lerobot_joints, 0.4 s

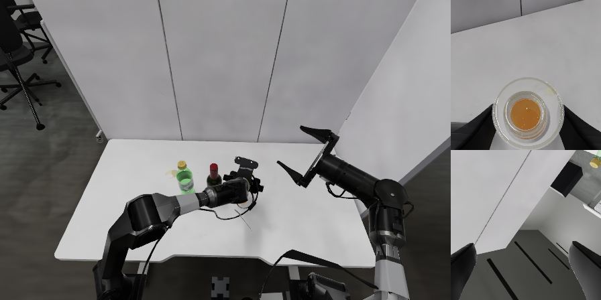R joints -17 58 -59 85 68 62, 263 -185 466, 64 77 -2, -65 52 -55, 98. L joints -61 119 -93 45 43 -69, 356 -91 166, 66 -20 -73, -30 -95 -2, 61. Camera -120 -18 898, 65 1 -76, 3 -100 1
{"right_j1.pos": -17.0, "right_j2.pos": 58.1, "right_j3.pos": -58.7, "right_j4.pos": 85.4, "right_j5.pos": 68.0, "right_j6.pos": 61.8, "right_grip.pos": 99, "left_j1.pos": -61.2, "left_j2.pos": 118.5, "left_j3.pos": -92.7, "left_j4.pos": 45.3, "left_j5.pos": 43.1, "left_j6.pos": -68.6, "left_grip.pos": 62}

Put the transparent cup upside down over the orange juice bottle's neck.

{"right_j1.pos": -17.0, "right_j2.pos": 58.1, "right_j3.pos": -58.7, "right_j4.pos": 85.4, "right_j5.pos": 68.0, "right_j6.pos": 61.8, "right_grip.pos": 100, "left_j1.pos": -61.0, "left_j2.pos": 119.2, "left_j3.pos": -91.4, "left_j4.pos": 46.7, "left_j5.pos": 41.7, "left_j6.pos": -70.4, "left_grip.pos": 59}
